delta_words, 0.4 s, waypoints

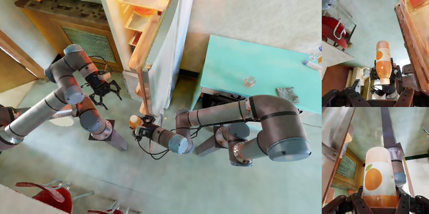R -133 819 259, -72 51 47, -55 0 -83, 65. L -226 714 324, 56 51 -65, 76 0 65, 78. Camera 1130, 1 92 40, 100 -1 0

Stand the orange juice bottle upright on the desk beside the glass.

R right 165 up 2 near 21 cw 17 close 40 L left 5 up 6 away 106 tipnear 2 ccw 9 tipright 2 open 1
